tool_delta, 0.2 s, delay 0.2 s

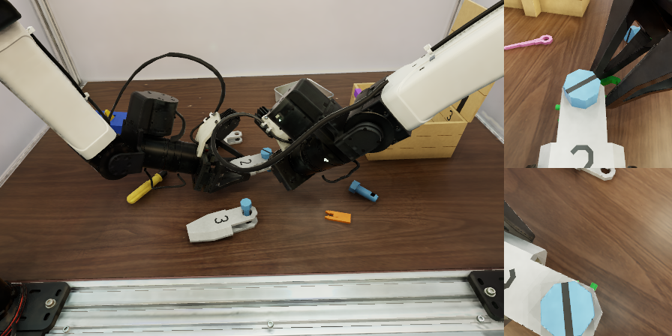R 44 404 457, -35 73 58, 78 -11 62, 21. L -36 402 461, 89 41 20, 22 -1 -98, 49. Camera 454, -2 66 75, 100 3 0

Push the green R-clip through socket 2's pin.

R502500502499499499479 L503498500501502501456
